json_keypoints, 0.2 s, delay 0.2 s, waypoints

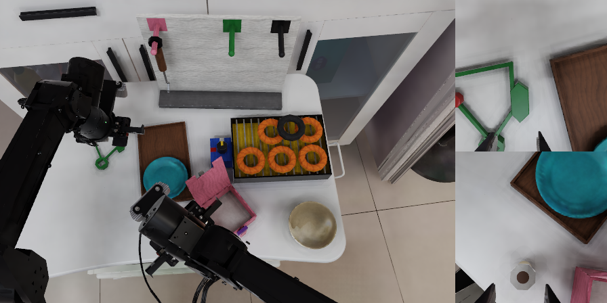R 275 109 79, 31 33 -89, 72 -69 -1, 36. L 474 262 63, 20 -2 -98, -9 -100 0, 32. Camera 158 12 761, 38 0 -93, 1 -100 0
{"right": {"points": [237.8, 70.2, 185.7, 254.8, 128.8, 78.7, 295.0, 90.0, 78.4]}, "left": {"points": [449.6, 264.5, 180.3, 471.2, 236.6, 62.7, 475.9, 287.9, 62.7]}}

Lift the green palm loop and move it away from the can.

{"right": {"points": [237.6, 70.7, 185.8, 255.7, 129.0, 78.7, 295.5, 89.4, 78.6]}, "left": {"points": [454.9, 265.0, 151.8, 476.9, 236.6, 34.5, 481.6, 287.6, 34.2]}}
